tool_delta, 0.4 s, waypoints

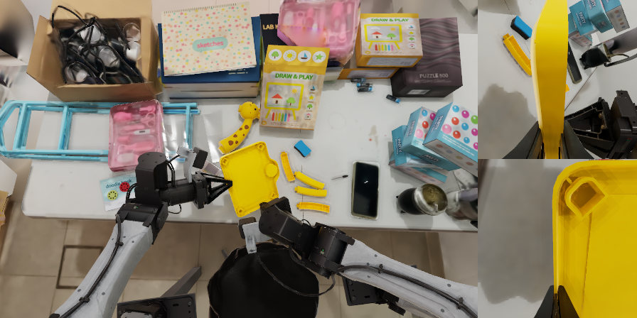R 68 699 51, -38 81 45, -27 -56 78, 2. L -33 635 106, 91 35 24, 42 -80 -43, 14. Camera 789, 0 97 25, 100 0 0

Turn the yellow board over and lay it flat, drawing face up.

R499501510480499498498 L503514500503500522486
